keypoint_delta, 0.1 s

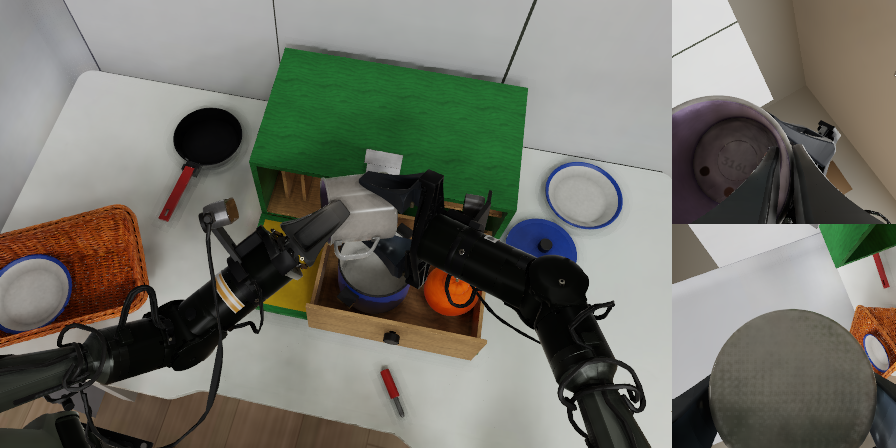R 44 636 319, -80 22 55, -1 92 -38, 80. L -1 603 297, 79 -27 55, 6 -86 -50, 7. Camera 990, 0 91 42, 100 0 0

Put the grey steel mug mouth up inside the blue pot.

R500500500500510496500490504 L499500501500506504500494497
